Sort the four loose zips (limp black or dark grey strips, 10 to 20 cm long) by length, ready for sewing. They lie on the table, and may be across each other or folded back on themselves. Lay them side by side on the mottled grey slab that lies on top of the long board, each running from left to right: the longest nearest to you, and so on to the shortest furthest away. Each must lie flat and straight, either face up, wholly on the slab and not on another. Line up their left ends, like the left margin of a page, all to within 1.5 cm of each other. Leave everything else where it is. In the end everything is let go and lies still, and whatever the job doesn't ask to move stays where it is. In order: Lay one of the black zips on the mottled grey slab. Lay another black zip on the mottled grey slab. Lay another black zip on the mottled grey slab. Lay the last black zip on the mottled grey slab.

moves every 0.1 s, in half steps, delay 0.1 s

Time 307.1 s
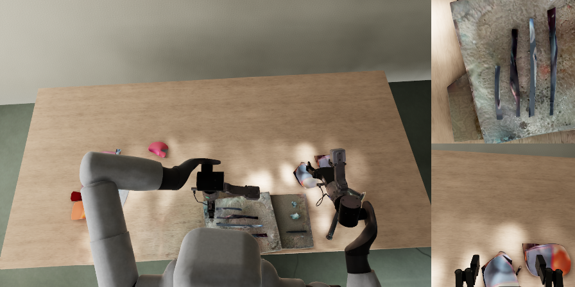C563 R596778369493555583600498509071e607758237 L497794334501600500497500400070e432684323

done
